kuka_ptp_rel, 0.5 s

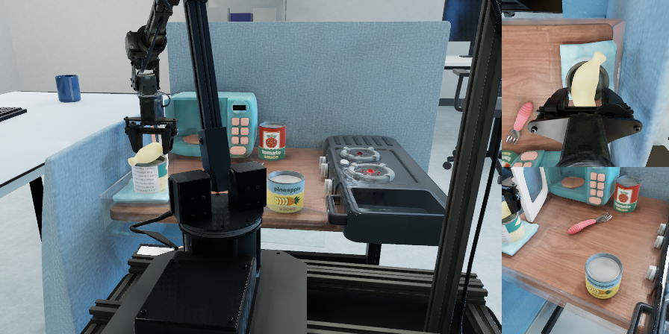R joints 34 16 11 0 60 33, 287 191 87, 0 1 -100, -1 100 1, 46. Camera -401 -90 302, 93 13 -34, 13 -99 0

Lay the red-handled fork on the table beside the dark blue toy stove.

PTP_REL {A1 -2.62, A2 -7.00, A3 1.60, A4 0.18, A5 6.54, A6 0.09}
GRIP(46.4)
